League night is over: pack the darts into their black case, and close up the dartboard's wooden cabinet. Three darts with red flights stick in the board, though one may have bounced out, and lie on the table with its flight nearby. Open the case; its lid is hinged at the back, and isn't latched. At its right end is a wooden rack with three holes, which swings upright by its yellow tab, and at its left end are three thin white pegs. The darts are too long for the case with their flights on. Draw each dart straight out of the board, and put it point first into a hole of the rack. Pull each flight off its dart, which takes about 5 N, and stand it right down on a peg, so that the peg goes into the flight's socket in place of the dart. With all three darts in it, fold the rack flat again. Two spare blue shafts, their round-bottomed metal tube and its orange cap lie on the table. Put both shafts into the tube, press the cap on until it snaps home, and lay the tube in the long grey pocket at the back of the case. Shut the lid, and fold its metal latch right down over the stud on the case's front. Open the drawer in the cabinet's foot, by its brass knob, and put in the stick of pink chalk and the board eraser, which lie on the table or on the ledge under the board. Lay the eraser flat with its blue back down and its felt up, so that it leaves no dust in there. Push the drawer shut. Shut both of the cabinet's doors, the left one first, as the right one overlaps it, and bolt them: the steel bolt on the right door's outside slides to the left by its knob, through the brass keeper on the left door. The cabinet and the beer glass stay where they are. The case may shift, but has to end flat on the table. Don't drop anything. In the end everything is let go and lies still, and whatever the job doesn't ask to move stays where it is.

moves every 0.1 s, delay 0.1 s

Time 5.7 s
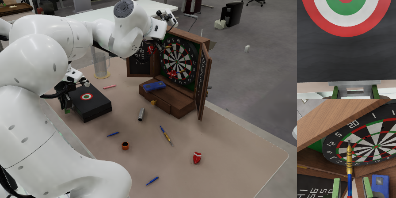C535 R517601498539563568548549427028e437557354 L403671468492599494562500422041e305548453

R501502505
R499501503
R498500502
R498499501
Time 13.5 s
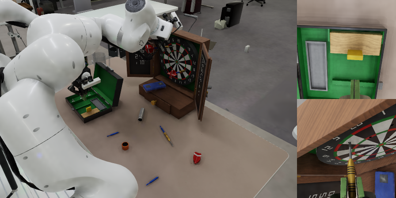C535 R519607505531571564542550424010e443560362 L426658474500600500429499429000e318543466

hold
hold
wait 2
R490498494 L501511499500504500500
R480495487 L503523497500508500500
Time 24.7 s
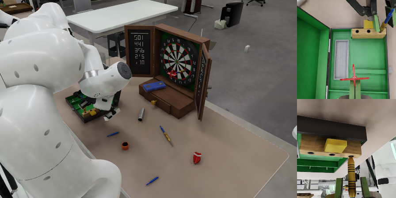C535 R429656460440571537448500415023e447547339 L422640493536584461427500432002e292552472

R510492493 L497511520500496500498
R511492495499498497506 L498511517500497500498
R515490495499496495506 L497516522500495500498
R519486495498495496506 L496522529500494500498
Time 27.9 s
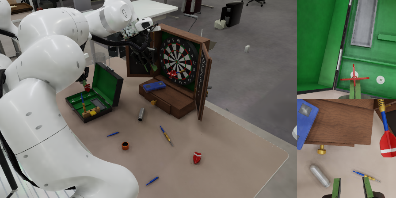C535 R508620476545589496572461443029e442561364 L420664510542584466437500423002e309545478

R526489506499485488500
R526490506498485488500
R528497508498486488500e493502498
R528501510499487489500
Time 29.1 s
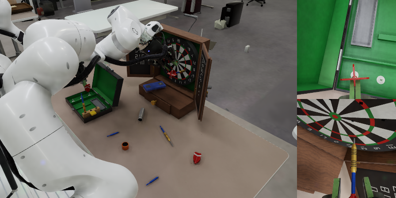C535 R531620484569571514572436474029e439564365 L420664510542584466437500423002e310545477

R506504503500498498500
R507504503500498498500
R506503503500498498500
R504502502
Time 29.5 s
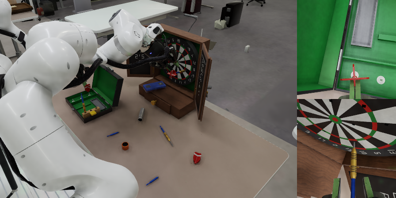C535 R533622485570570516571434476029e440565366 L420664510542584466437500423002e310545477

hold
hold
hold
R512509503502501498500 L500501499
R521517505504503497500 L501502499
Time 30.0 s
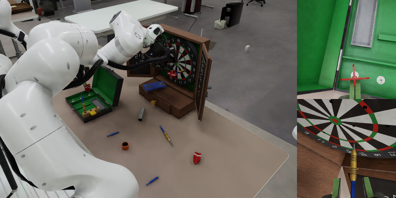C535 R534623485570569517571433476029e440565367 L420664510542584466437500423002e310545477

R521519505504503497500 L501502499
R511511504 L503502499499500499498
R504504502 L503503499
R504503501500500500472 L503505500
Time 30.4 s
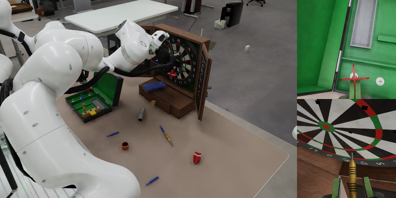C535 R541629487573566517568432472029e440569371 L420664510542584465437499423002e311545477

R502503501500500500472 L502506501
R500500501500500500474 L501508500
R500500500500500500484 L501509501
R499500500500500500490 L500511500
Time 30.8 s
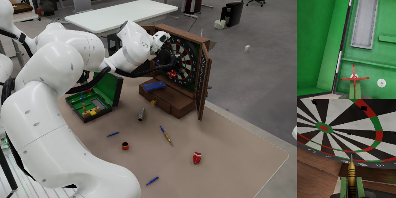C535 R542629487573566517568432472011e441570371 L420666510542584465437499423002e312544479

R499500500500500500490 L500512500
R499500500500500500490 L500507499
L500504499
R499499500497500502490
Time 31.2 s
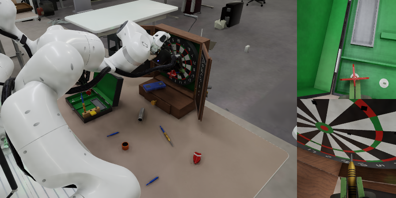C535 R542629487573566517568432472011e441569371 L420669510542584465437499423002e315544480

R500497501495500504490
R498497499496500504490
R497497497
R495498494
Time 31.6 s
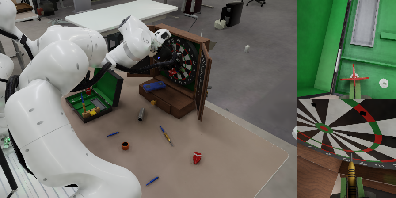C535 R541628487571569514570433475011e443569372 L420669510542584465437499423002e315544480

R494497493
R496497494
R498499497
Le504499496
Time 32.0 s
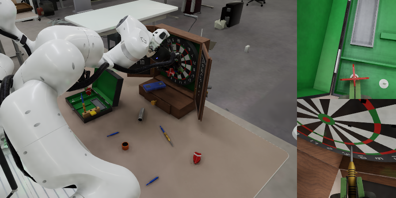C535 R539628485571569514570433475011e441567370 L420669510542584465437500423002e315544480

Le504499496
hold
hold
hold
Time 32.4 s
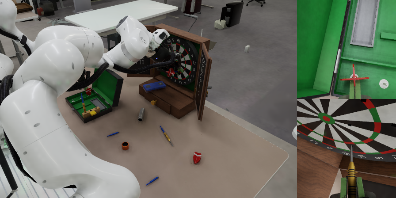C535 R539628484571569514570433475011e441567369 L420670510542584465437500423002e316543480

hold
R493495491500501501490 L500499500500500499514
R486490482 L500500500500500499513
R478485474501506504490 L500500500500500499511
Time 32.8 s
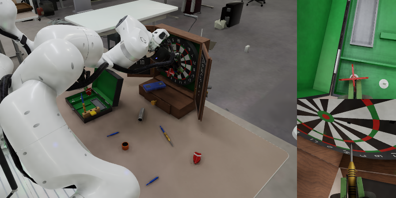C535 R538627483570570514571434475011e441566368 L420670509542583465436499423009e316544479

R477484474503511507490 L501499502
R482485480502510507490 L501499502
R480492486502511508490 L498487503
R475499488503514510490 L494476505
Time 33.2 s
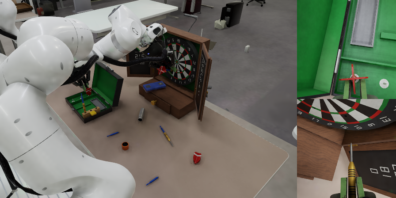C535 R529621473565576507572442463011e438560360 L420669510543583465437500423015e315544479

R472501493503515511490 L494465500500503501509
R473502496503514511490 L497466493500507501509
R485502498501509507490 L501479493501505501506
R487502499501507506490 L504483489501507501500
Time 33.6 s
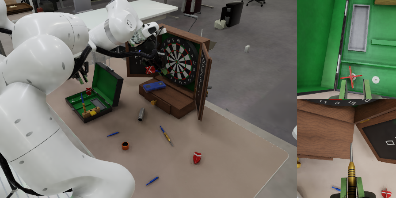C535 R518622470553585498570455445011e439560359 L420655509541583462432500427025e306546473

R484503498502510507490 L506481481501511501500
R481503498502510508490 L510475479500511501500
R481502498502510508490 L508476481500511501500
R481503498502510508490 L507477479501513501500
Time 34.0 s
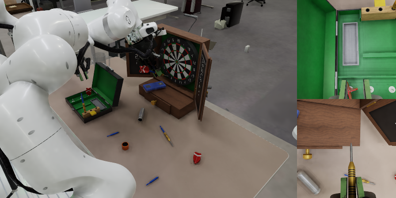C535 R513623469545589494566462435011e440560360 L422648502535583457422501437025e304547473

R482503498502509507490 L508476480501512501500
R481502498502510507490 L509476481501511501500
R480504497502511508490 L508477480500512501500
R481502498502510508490 L509477480500511501500
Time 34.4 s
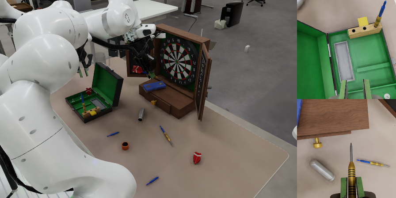C535 R505624467534593491559471424011e441560360 L425638493527584453412501452025e304547474

R482502499503509508490 L509477481501511502500
R480503498503510508490 L509477480501512501500
R481503498502510508490e498500500 L509477481501512501500
R478504497502511509490e498500499 L505488492500506501500
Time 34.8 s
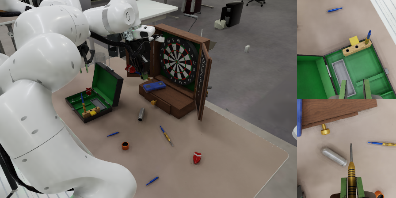C535 R496626466521597491548482414011e442558359 L429626483516585449404501470025e307546476

R475504497503514510490 L502499499
R471504496504515511490 L500503501
R471504495504514512490
R472504495504514512490
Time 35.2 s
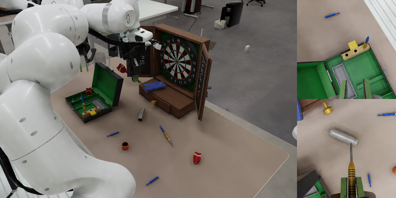C535 R487628465506600492532491406011e442557357 L430626483515585449404500471025e309545477

R473505497504515511490
R472505497504515511490
R472505497504515511490
R473504497504515511490
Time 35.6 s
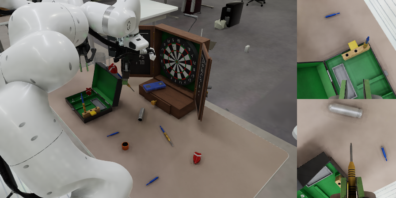C535 R474630463486599499508500400011e442553351 L430626483515585449404500471025e309545477

R472504497504514511490
R472504497504514511490
R472503496504515511490
R473503496505515511490
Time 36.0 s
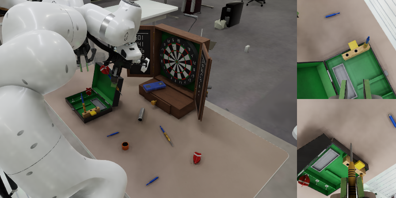C535 R464632462473596507488504401011e442550345 L430626483515585449404500471025e309545477

R472503497505515511490
R473504497505515511490
R473503497504515511490
R474504498505515511490
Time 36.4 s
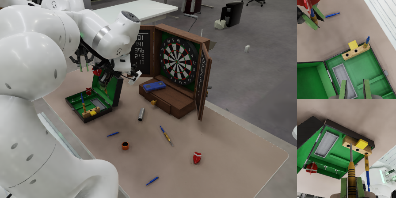C535 R452633460460590520465505407011e440549336 L430626483515585449404500471025e309545477

R473505499505515510490
R475512503504514509490
R478515506504512508490
R485513507504509507490
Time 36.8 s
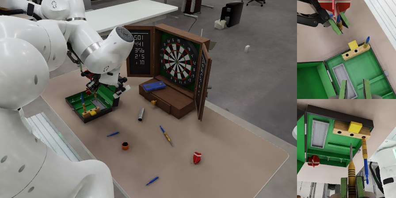C535 R442638460453582533445503416011e435549330 L430626483515585449404500471025e309545477

R490510507503506505490
R491508507502504503490
R493508508502503502490
R495506506501503502490
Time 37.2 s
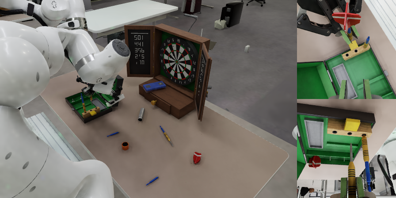C535 R437643462452578540438501422011e434549331 L430626483515585449404500471025e309545477

R496505506501502502490
R497504505502502502490
R496503505502502502490
R496504505
